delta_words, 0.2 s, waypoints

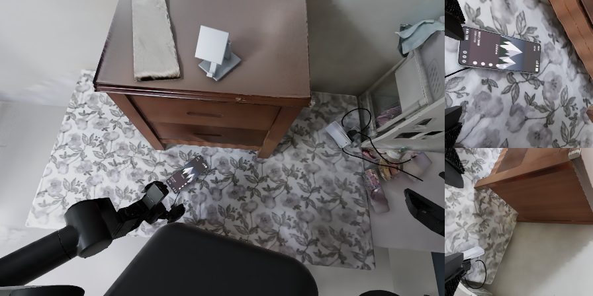R 433 498 91, -31 60 74, 92 -2 39, 82. L -174 864 97, 41 82 40, 69 2 -72, 82. Camera 931, 0 95 31, 100 0 0

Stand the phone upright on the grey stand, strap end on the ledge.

L right 12 down 22 away 48 tipaway 1 close 1
